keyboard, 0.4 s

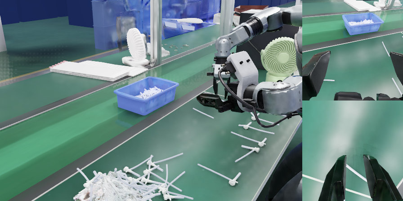R 238 388 965, -1 98 -20, -97 4 25, 22. L 147 257 651, -50 26 83, 85 -4 53, 82. Camera 420, 0 39 92, 100 0 0

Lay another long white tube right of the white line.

R> a24 r2 s42 k1 q9
